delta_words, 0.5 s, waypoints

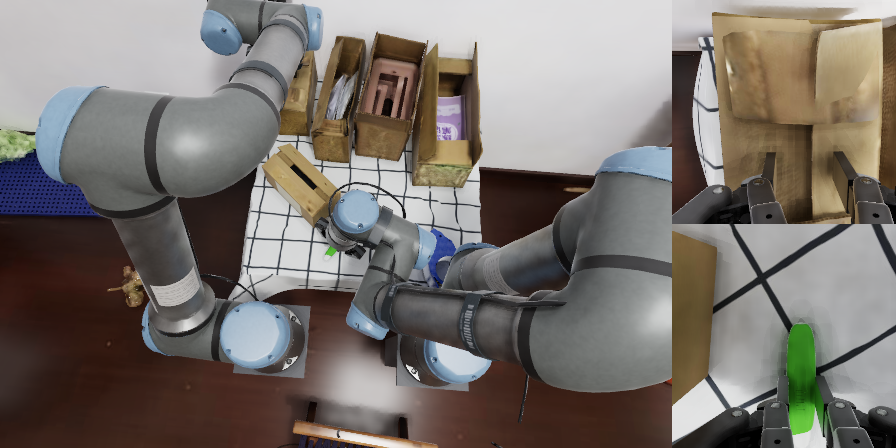R 2 948 269, -11 99 8, 80 14 -59, 19. L -127 828 690, 25 97 -2, 97 -25 -8, 41. Camera 966, 0 95 32, 100 0 0

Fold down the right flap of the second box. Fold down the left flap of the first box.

R right 1 up 33 tipaway 0 close 19 L up 31 near 1 tipaway 0 close 1
